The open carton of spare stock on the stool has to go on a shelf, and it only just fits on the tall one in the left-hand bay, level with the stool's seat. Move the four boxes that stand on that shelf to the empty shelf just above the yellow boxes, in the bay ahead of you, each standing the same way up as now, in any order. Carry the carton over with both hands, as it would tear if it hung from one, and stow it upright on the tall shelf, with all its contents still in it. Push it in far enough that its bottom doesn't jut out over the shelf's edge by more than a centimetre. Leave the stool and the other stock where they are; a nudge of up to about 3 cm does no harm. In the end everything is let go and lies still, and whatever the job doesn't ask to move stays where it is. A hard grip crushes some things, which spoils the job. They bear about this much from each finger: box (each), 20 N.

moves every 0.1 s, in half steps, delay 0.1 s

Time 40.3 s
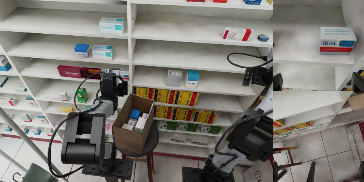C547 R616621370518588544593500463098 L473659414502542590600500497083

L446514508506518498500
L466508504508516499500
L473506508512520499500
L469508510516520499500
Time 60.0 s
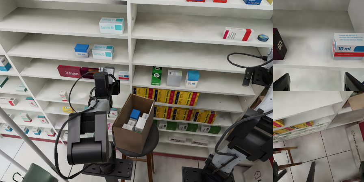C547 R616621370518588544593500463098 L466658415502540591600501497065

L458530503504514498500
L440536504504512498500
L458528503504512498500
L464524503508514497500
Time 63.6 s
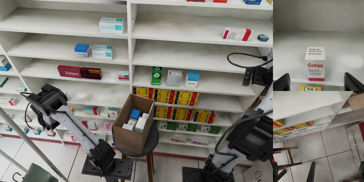C547 R616621370518588544593500463098 L385701425498524597600502501065

L501524492499506492500
L507524489497506490500
L511522489497506490500
L511518489497506490500
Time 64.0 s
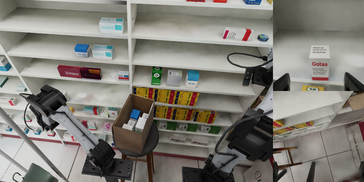C547 R616621370518588544593500463098 L383701425498523597600502501065

L511520489497506490500
L511520489497506490500
L509518491497506492500
L508514495498504494500
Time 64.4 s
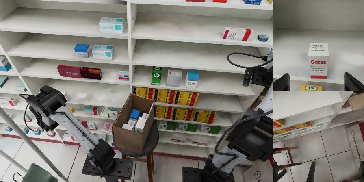C547 R616621370518588544593500463098 L384703424501524597600499500065

L506506500
hold
hold
hold
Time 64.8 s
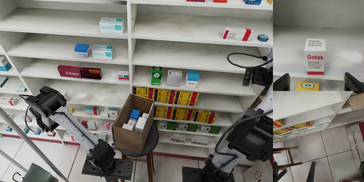C547 R616621370518588544593500463098 L385704423502524597600498498065

hold
L496508522
L493516543500504500500
L494520561500504500495
L505520566498502498495
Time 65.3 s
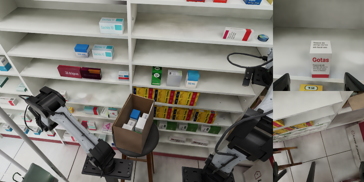C547 R616621370518588544593500463098 L382705426502523597600500498064

L512516553
L507512546496496494495
L499510538498494494495
L496508534498494496500
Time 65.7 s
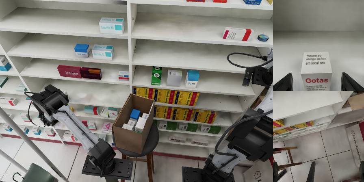C547 R616621370518588544593500463098 L384706436506523597600500494056

L496510530498494496500
L502510524496494496500
L503508518496494496495
L503506510498494496495
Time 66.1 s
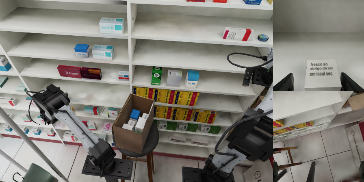C547 R616621370518588544593500463098 L383707439505523597600500495055

L498504506498494496495
L498504506498496496495
L498504506498496496495
L500504506498496498495
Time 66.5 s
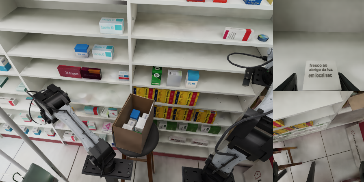C547 R616621370518588544593500463098 L383707439504524597600499496048

L500502504500498498495
L502502502500498500495
L500502500500500500495
L498500500500500500495
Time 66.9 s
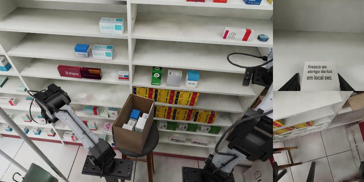C547 R616621370518588544593500463098 L384708440503525597600498497039

L500498500500500502495
L500498500500500502495
L500498500500500502495
L500498500500500500495
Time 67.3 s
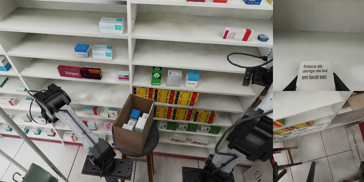C547 R616621370518588544593500463098 L384708440503525597600498497032

L500498500500500500495
L500498500500500500495
L500498500500500500495
L500498500500500500495
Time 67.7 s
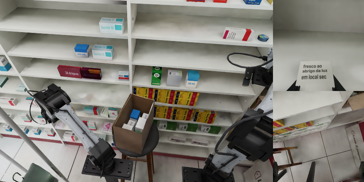C547 R616621370518588544593500463098 L384708440503525597600498497027

L500498500500500500495
hold
L500486494500500500508
L499474490
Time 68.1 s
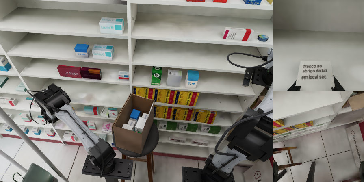C547 R616621370518588544593500463098 L384708440503525597600498497027

L499476490
L501476492
L500476498
L500476498
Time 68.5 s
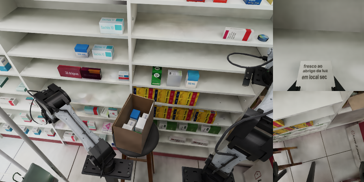C547 R616621370518588544593500463098 L384708439503525597600497497027

L500476498
L500474498
L498476500
L496476500
L494480502504502506500
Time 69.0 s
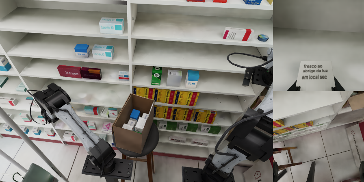C547 R616621370518588544593500463098 L385707439504526596600496497027

L496488500504502504500
L498494500
L498496500
L498496500
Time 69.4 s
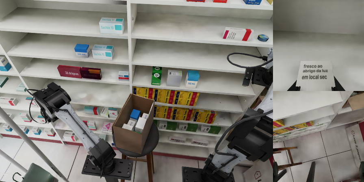C547 R616621370518588544593500463098 L385706439504525597600497497027

L496496500
L496496500
L496498500
hold
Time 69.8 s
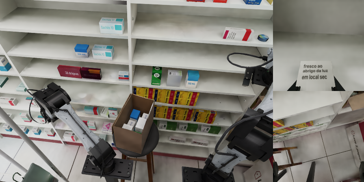C547 R616621370518588544593500463098 L385705439504525597600497496027

hold
hold
hold
hold
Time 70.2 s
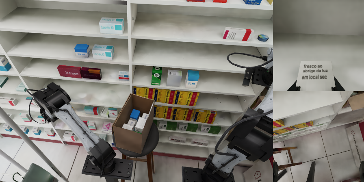C547 R616621370518588544593500463098 L384704439504524597600498496027

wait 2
L500504498
L500504498
L502494476496500498500
L504482452494500498500
L529458426490500499500
L550430414490502503500
L570420441494504504500
L580430470498506504500
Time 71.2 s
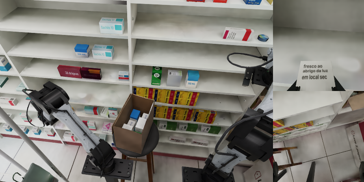C547 R616621370518588544593500463098 L389696426502528596600498498027

L587452486498506502500
L574476493496504498500
L574472497
L570462497498500502500
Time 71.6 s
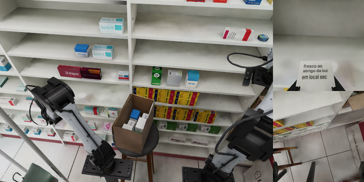C547 R616621370518588544593500463098 L399690424505529596600498495027

L578454492
L562460497
L562460497
L566464493498498500500
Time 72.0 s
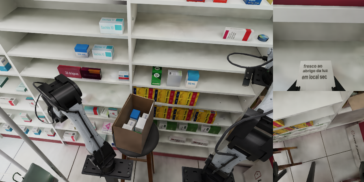C547 R616621370518588544593500463098 L410683423507529596600499493027

L578462490
L564466493
L562470491
L565476489496496496500
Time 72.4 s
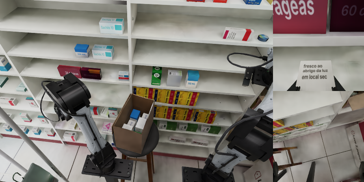C547 R616621370518588544593500463098 L422675422508527596600501492027

L577474486494496494500
L565480489494496494500
L561480488494494494500
L563484485491494493500
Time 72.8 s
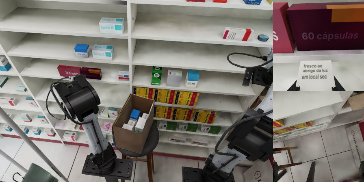C547 R616621370518588544593500463098 L433668421509525596599502490027

L573484483489494493500
L561488486490494495500
L559490484490494495500
L561496482487492493500
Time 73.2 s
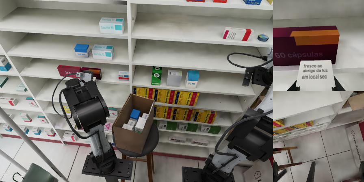C547 R616621370518588544593500463098 L444660420510524596599503489027

L571492481487492493500
L559496484487494493500
L553498482488492495500
L555502482486490495500
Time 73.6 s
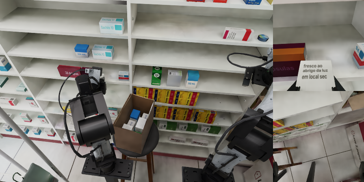C547 R616621370518588544593500463098 L455654419513524596599502486027

L565496479486490495500
L553500482488492495500
L549506482488490497500
L553508486488488497500
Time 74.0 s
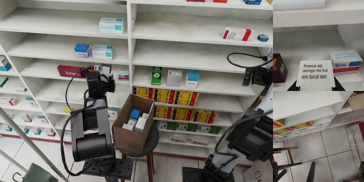C547 R616621370518588544593500463098 L467649417514525596599501485027

L567500485490488497500
L551496488492490499500
L541498491494486498500
L546498495496484500500
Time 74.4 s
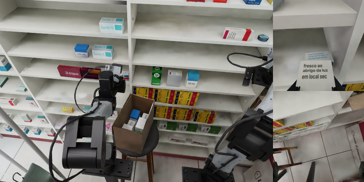C547 R616621370518588544593500463098 L479648415516527595599500483027

L564494493498486500500
L552490494500488500500
L542490499502484500500
L546498501502482500500
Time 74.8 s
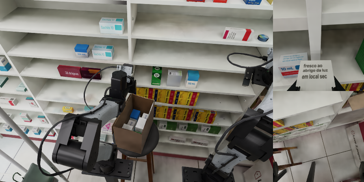C547 R616621370518588544593500463098 L492647414517527595599500483027

L562502501502484500500
L548498502502486500500
L534492530506482498500
L526488550510482497500
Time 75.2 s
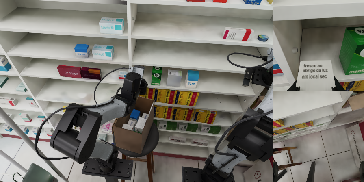C547 R616621370518588544593500463098 L503650413517529594598501482027

L526492552510486497500
L519496547510490497500
L511492541510492495500
L507492540510492495500
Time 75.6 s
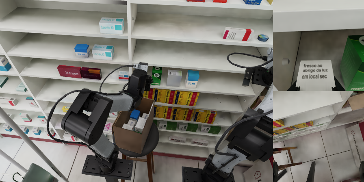C547 R616621370518588544593500463098 L507651421513528595599501486027

L506494534508494497500
L502494524506494498500
L499498516506494498500
L495504512506494498500
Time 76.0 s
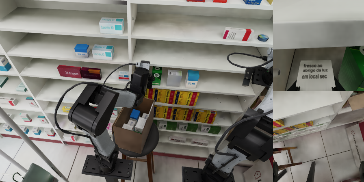C547 R616621370518588544593500463098 L509652425513527596599500486027

L495512510504494500500
L492520507502494500500
L492522505502494500500
L490522503500494500500
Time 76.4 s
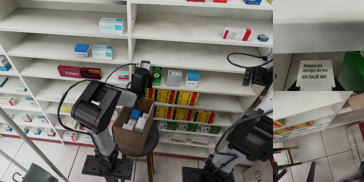C547 R616621370518588544593500463098 L510652426513524596599499487027

L490522499500494502500
L488520497498494502500
L488518497498494502500
L488520497498494502500
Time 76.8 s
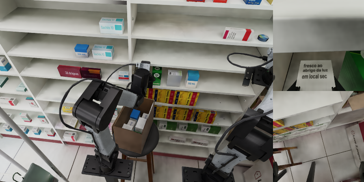C547 R616621370518588544593500463098 L510652427513523596599499487027

L488520497498494502500
L488518499496494502500
L492510501
L494502500
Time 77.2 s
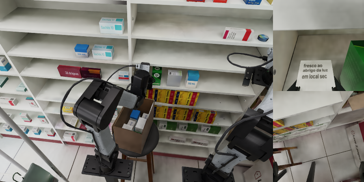C547 R616621370518588544593500463098 L509654426512524596599500488027

hold
hold
hold
hold
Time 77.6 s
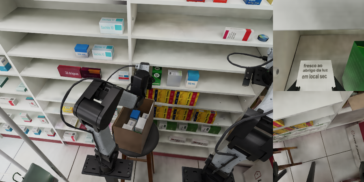C547 R616621370518588544593500463098 L509654426510524596599500489027

hold
R478512496 L500502500500500502523
R455522493502498500500 L500502500500500502523
R435532489504498502489 L499500486500500502513
R427530491510500499489 L498500474
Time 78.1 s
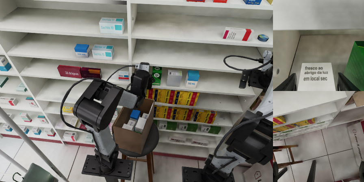C547 R611625369516589543594500465096 L508654426510524596599500490049

R429528493512504497494 L497498462
R454520499510506497500 L500490468
R458520501510508497492 L503484460496502498500
R454526503510508499492 L500488450490502501500
